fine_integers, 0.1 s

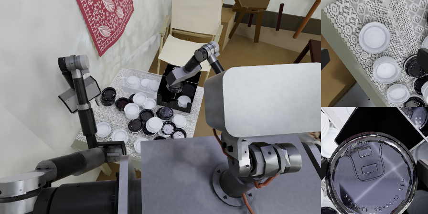R 613 -7 191, 34 25 -91, 46 -89 -7, 79. L 472 412 198, 3 -2 -100, 65 -76 3, 82. Camera -70 126 965, 57 -5 -82, -8 -100 0
61317,-704,19073,-28391,-6673,-5918,7949,47157,41245,19841,29237,10795,315,8200

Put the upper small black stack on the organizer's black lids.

66333,-2808,19512,-28923,-6279,-6006,7435,46970,41346,19741,29241,10797,295,8200
